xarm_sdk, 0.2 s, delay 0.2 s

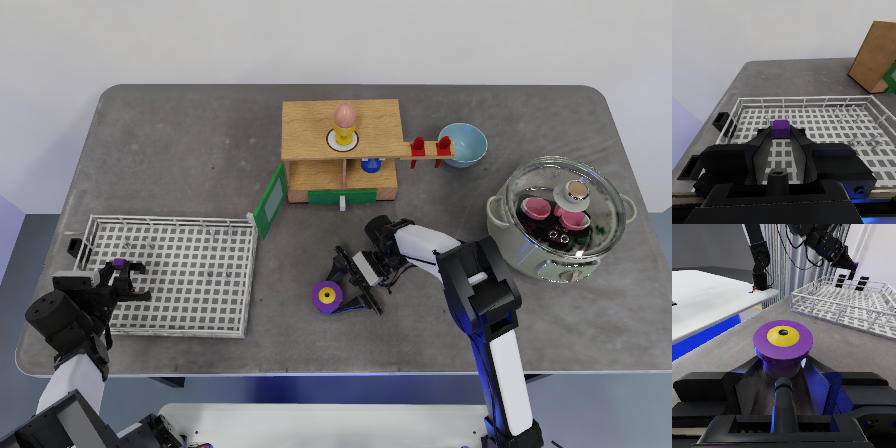R 279 16 19, -47 81 -34, 86 51 1, 50. L 321 425 99, 90 0 -43, -1 -100 -3, 24. Camera -4 8 915, 46 -1 -89, 0 -100 1
right.set_servo_cartesian([278.7, 15.8, 18.9, 179.1, -70.3, 121.2])
right.set_gripper_position(477)
left.set_servo_cartesian([321.5, 424.8, 99.0, -176.7, -64.3, -3.8])
left.set_gripper_position(227)

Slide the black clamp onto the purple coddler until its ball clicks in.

right.set_servo_cartesian([278.7, 15.9, 19.2, 179.1, -70.3, 121.2])
right.set_gripper_position(74)
left.set_servo_cartesian([332.5, 319.8, 128.5, -179.1, -62.8, -18.2])
left.set_gripper_position(0)
